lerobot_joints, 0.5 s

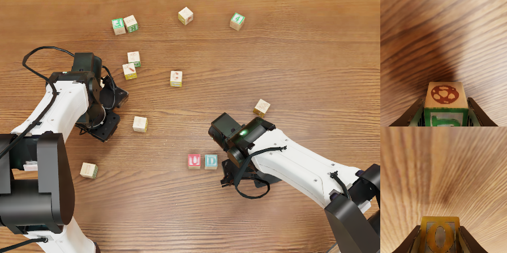R joints 39 100 58 -59 25 -63, 239 -151 48, 15 -43 -89, 96 26 4, 29. L joints 1 108 68 -50 0 30, 330 254 26, 1 -1 -100, -49 -87 0, 29. Camera 33 48 892, 33 -1 -94, 0 -100 1
{"right_j1.pos": 38.6, "right_j2.pos": 100.4, "right_j3.pos": 58.3, "right_j4.pos": -59.0, "right_j5.pos": 25.1, "right_j6.pos": -63.0, "right_grip.pos": 30, "left_j1.pos": 0.8, "left_j2.pos": 108.2, "left_j3.pos": 68.2, "left_j4.pos": -49.6, "left_j5.pos": -0.3, "left_j6.pos": 29.7, "left_grip.pos": 30}

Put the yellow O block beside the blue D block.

{"right_j1.pos": 31.5, "right_j2.pos": 92.9, "right_j3.pos": 62.1, "right_j4.pos": -59.9, "right_j5.pos": 8.9, "right_j6.pos": -70.0, "right_grip.pos": 0, "left_j1.pos": 0.7, "left_j2.pos": 108.7, "left_j3.pos": 68.2, "left_j4.pos": -49.8, "left_j5.pos": -0.5, "left_j6.pos": 29.7, "left_grip.pos": 0}
